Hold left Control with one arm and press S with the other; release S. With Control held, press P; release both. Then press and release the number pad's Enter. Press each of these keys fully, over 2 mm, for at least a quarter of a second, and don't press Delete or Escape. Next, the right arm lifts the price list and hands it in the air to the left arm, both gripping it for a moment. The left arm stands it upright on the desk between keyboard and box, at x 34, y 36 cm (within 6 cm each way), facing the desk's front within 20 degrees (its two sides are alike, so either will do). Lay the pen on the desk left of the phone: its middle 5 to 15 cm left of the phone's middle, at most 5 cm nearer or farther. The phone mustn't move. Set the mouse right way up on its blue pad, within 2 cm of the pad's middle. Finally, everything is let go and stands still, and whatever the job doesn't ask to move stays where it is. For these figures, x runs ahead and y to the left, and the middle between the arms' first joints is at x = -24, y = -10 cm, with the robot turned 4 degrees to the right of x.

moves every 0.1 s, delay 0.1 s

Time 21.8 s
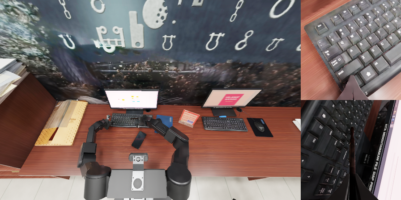C551 R476775408439555556468417546007e568730339 L406788402540573555580501440000e381745300

R501517499 L503510493
R500514499 L503510493
R500513499 L503510493
R501512499 L503510493
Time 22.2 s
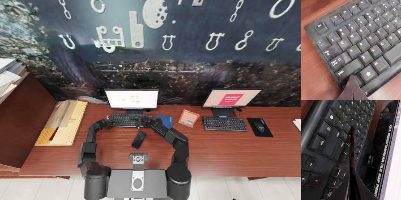C551 R476777407438554557469417546007e568731338 L406788402540573555580501440000e381745300

R501512499 L503510493
R501512500 L503510493
R501512500 L503510493
R501507500 L503510493
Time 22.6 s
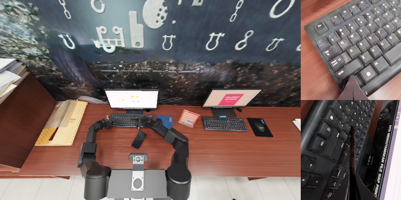C551 R476777407438554557469416546007e568732338 L406788402540573555580501440000e381745300

R502502500 L503510493
R503493501498501500494 L503510493
R503485501 L503510493
R502481496498501505494 L503510493
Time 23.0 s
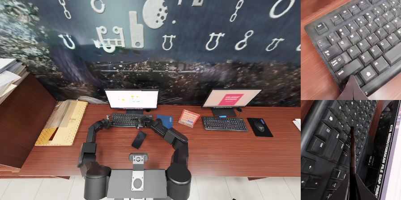C551 R476777407440556557469418548007e568732338 L406788402540573555580501440000e381745300

R501478493497502509494 L503510493
R500483485496505513494 L503509493
R496487479495506517494 L503508493
R495493472493506518494 L503503493
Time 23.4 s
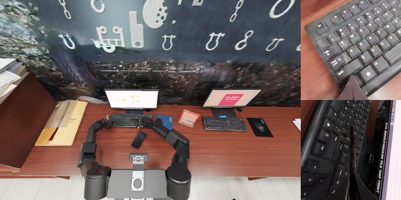C551 R476775401435552556484419556007e571736333 L406788402540573555580501440000e381745300

R496495473493507517494 L503498493
R495491476493507517494 L502491491
R494490476491507517494 L501484491
R494491477491509515494 L498477490
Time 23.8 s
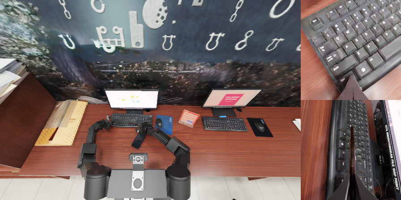C551 R474778390431546556507428569007e573747322 L407789398540576551580498439000e381746298

R493491478491509514494 L496470492504500500500
R488490477489509514494 L492467493505500500500
R484488478489509514494 L493468493504500500500
R482487479490509514494 L494474495504500501500
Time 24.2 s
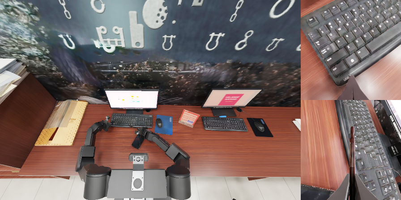C551 R472780380433547558528443578007e571756312 L406782393541576550580497439000e379746293

R484490480489510512494 L496477497504500500500
R484490480488511511494 L497482499503500500500
R482489481488511511494 L497485502503500501500
R481489481488511510494 L497487503503500500500
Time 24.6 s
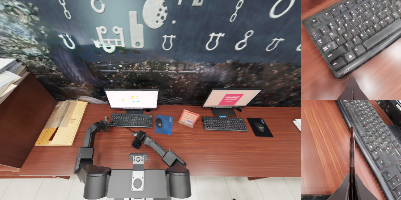C551 R467783371438551559547463581007e563764302 L406780392541576551579498439000e378746291

R482490482488512509494 L497487503503500500500
R481490482488512509494e466517472 L497488503503500500500
R480491482488512509494e463515472 L497487503503500500500
R480491484489513508494 L497490502
